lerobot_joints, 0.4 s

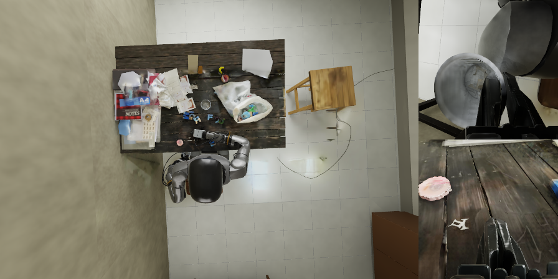R joints -42 -24 77 -3 39 11 1, 192 123 16, 17 87 -46, 98 -20 0, 0. L joints 56 17 19 -11 46 -46 -39, 12 163 -64, 38 -44 -82, -93 -18 -33, 7. Camera 147 -4 849, 0 0 -100, -1 -100 0
{"right_j1.pos": -41.7, "right_j2.pos": -24.3, "right_j3.pos": 77.2, "right_j4.pos": -3.2, "right_j5.pos": 38.6, "right_j6.pos": 10.6, "right_j7.pos": 1.0, "right_grip.pos": 0, "left_j1.pos": 55.7, "left_j2.pos": 16.7, "left_j3.pos": 19.4, "left_j4.pos": -10.7, "left_j5.pos": 46.3, "left_j6.pos": -45.6, "left_j7.pos": -39.1, "left_grip.pos": 8}

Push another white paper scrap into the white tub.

{"right_j1.pos": -42.6, "right_j2.pos": -19.4, "right_j3.pos": 79.8, "right_j4.pos": 5.1, "right_j5.pos": 35.7, "right_j6.pos": 6.3, "right_j7.pos": 6.7, "right_grip.pos": 0, "left_j1.pos": 55.7, "left_j2.pos": 16.7, "left_j3.pos": 19.4, "left_j4.pos": -10.7, "left_j5.pos": 46.3, "left_j6.pos": -45.6, "left_j7.pos": -39.1, "left_grip.pos": 0}
